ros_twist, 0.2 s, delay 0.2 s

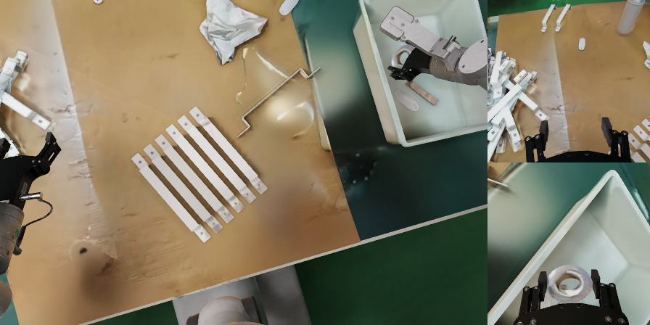R 466 -521 153, 42 -4 -91, 65 -69 33, 56. L 458 231 273, 80 -11 -59, -13 -99 0, 70. Camera 300 -80 874, 5 -6 -100, -27 -96 4

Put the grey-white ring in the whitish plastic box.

right_twist: {linear: {x: 0.010, y: -0.083, z: -0.044}, angular: {x: -0.01, y: -0.01, z: -0.14}}
right_gripper: {position: 0.016}
left_twist: {linear: {x: 0.000, y: 0.000, z: 0.000}, angular: {x: 0.00, y: 0.00, z: 0.00}}
left_gripper: {position: 0.071}
